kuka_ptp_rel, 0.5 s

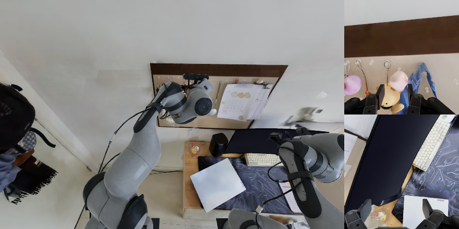R joints -17 -50 -15 -144 4 120 34, 356 -494 449, 49 1 -87, -79 -42 -45, 89. L joints -2 -6 -32 -93 52 137 -56, 628 -16 688, 93 5 -36, 1 -100 -10, 44. Camera -63 75 1153, 70 1 -71, 0 -100 -2

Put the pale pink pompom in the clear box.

R: GRIP(89.6)
L: PTP_REL {A1 -0.17, A2 0.04, A3 0.15, A4 0.05, A5 0.02, A6 -0.03, A7 0.02}
L: GRIP(44.7)
